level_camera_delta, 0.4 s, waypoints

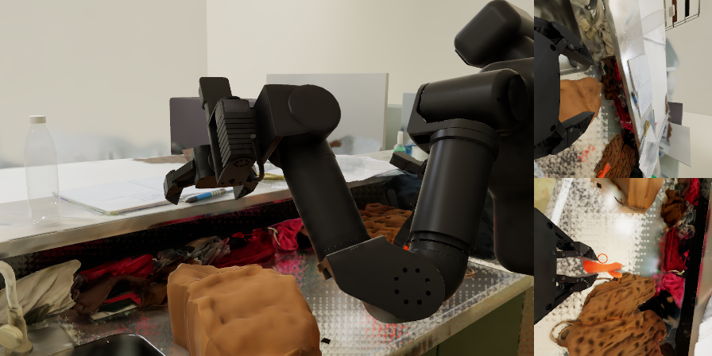R 340 395 1193, -35 90 26, 58 -1 81, 31. L -112 209 875, -28 58 77, 94 0 34, 103. Camera 520, 0 19 98, 100 -1 0

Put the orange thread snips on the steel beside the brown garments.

R499548494500499501469
